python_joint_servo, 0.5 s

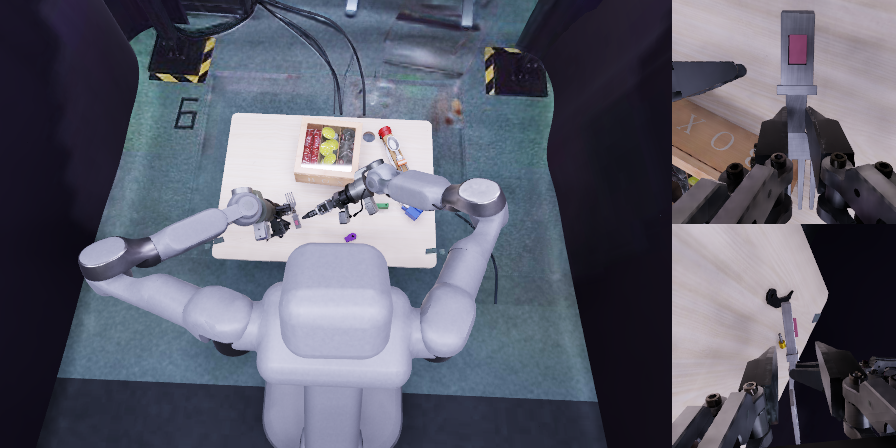R joints 17 63 -89 76 -70 29 37, 391 115 96, -28 82 -50, -53 30 79, 28. L joints -3 -23 62 -118 43 -19 41, 406 163 91, 30 -35 -89, -14 90 -40, 13. Camera -40 0 1374, 30 1 -95, 4 -100 0
right.servo_j([0.295, 1.091, -1.548, 1.328, -1.218, 0.505, 0.647])
right.gripper.move(0.028)
left.servo_j([-0.052, -0.403, 1.081, -2.056, 0.746, -0.329, 0.719])
left.gripper.move(0.013)

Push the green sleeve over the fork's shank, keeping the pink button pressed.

right.servo_j([0.313, 1.125, -1.599, 1.311, -1.187, 0.479, 0.663])
right.gripper.move(0.029)
left.servo_j([-0.053, -0.406, 1.083, -2.057, 0.750, -0.330, 0.721])
left.gripper.move(0.000)
